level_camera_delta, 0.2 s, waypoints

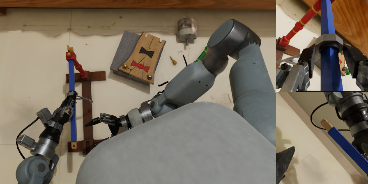R -180 920 35, -94 2 -34, -25 -74 63, 101. L -252 902 183, 28 34 90, 71 -70 5, 40. Camera 1203, 0 98 22, 100 0 0

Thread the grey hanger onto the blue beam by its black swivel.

R500500500500500500501 L498500529500500500460
